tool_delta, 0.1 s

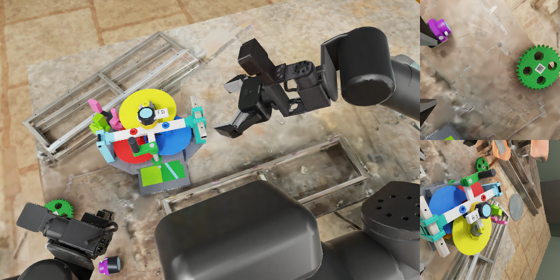R 16 550 409, -80 58 16, 20 0 98, 107. L -258 749 191, -10 96 26, 32 -22 92, 64. Camera 877, 0 86 52, 100 0 0

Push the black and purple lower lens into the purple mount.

R500500500500500500500 L494483513508497484499
